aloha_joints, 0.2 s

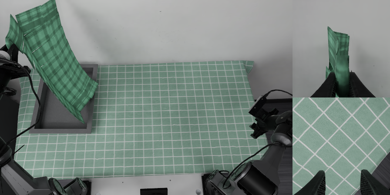R joints -45 83 -62 11 63 -95, 229 -475 170, 25 -2 -97, 68 -70 19, 36. L joints 33 79 -114 -48 60 33, 361 347 576, 98 -10 -16, -10 -99 3, 11. Camera 13 3 1046, 38 -2 -93, -5 -100 0
[0.581, 1.376, -1.986, -0.837, 1.054, 0.570, 0.11, -0.786, 1.443, -1.077, 0.199, 1.107, -1.666, 0.36]

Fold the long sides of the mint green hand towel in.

[0.640, 1.352, -1.922, -0.843, 0.962, 0.612, 0.00, -0.786, 1.443, -1.077, 0.199, 1.107, -1.666, 0.35]
